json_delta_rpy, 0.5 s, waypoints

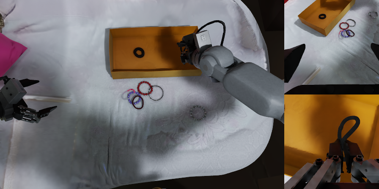R 660 -134 77, 54 18 -82, 30 -95 -1, 7. L 422 313 317, 45 -65 -61, -82 -57 -1, 98. Camera 125 54 1104, 34 -2 -94, -5 -100 0

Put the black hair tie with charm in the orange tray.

{"right": {"position": {"x": 6.8, "y": -2.1, "z": -35.6}, "rotation": {"roll": -0.8, "pitch": 0.2, "yaw": 0.3}, "grip": 0.00}, "left": {"position": {"x": -0.1, "y": -0.1, "z": 0.0}}}
